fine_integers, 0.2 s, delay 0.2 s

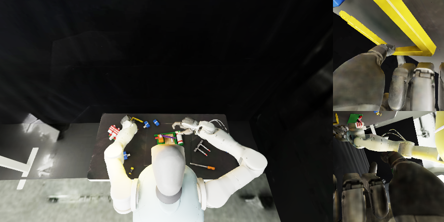R 413 -59 327, -13 79 -60, -82 -43 -37, 19, tips -35 -82 200, -31 -105 199, -18 -76 102, 2 -77 94, 20 -85 82. L 671 309 41, 45 -27 -85, 45 89 -4, 10, tips -42 90 191, -41 107 192, -20 77 100, 0 79 94, 18 86 83. Camera -91 25 1366, 54 -2 -84, -2 -100 1
41314,-5897,32653,-20680,10194,6718,1875,-3511,-8192,20001,-3087,-10451,19860,-1758,-7559,10158,242,-7747,9372,1996,-8504,8198,67079,30874,4082,5901,25426,-2255,1029,-4171,8988,19123,-4134,10741,19166,-2046,7734,10012,-45,7919,9395,1785,8593,8266

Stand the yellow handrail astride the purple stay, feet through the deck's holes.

41320,-5896,32632,-20670,10209,6719,2015,-3489,-8258,19971,-3086,-10448,19858,-1758,-7558,10158,238,-7753,9366,1995,-8504,8198,63333,25570,11686,7950,24781,-5629,0,-4172,8987,19124,-4134,10741,19166,-2050,7740,10005,-48,7923,9390,1783,8596,8263
